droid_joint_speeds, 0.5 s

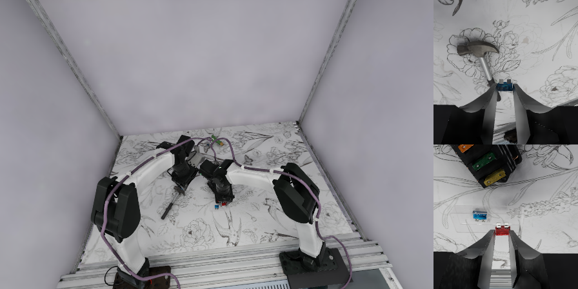R joints 49 116 85 -53 8 48, 246 -20 43, 16 -1 -99, 0 -100 1, 17. L joints -26 107 87 -61 2 14, 315 152 100, 11 -11 -99, -65 -76 1, 18. Camera -93 21 824, 66 -4 -75, -9 -100 -3

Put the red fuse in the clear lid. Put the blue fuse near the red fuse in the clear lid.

[-0.01, 0.04, -0.07, 0.11, 0.00, -0.01, 1.00, 0.00, 0.00, 0.01, 0.00, 0.00, 0.00, 1.00]
